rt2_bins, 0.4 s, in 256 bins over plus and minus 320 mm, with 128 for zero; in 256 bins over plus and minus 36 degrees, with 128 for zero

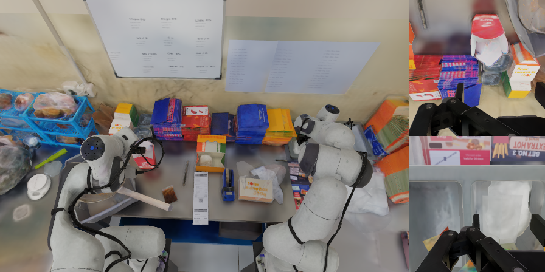R 618 -550 74, 4 0 -100, 0 100 0, 66. L 352 364 398, 51 3 -86, -1 100 3, 88. Camera -141 23 1230, 57 3 -82, 4 -100 -1

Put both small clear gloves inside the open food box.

0 128 128 122 128 128 128 64 128 128 128 128 128 128 0
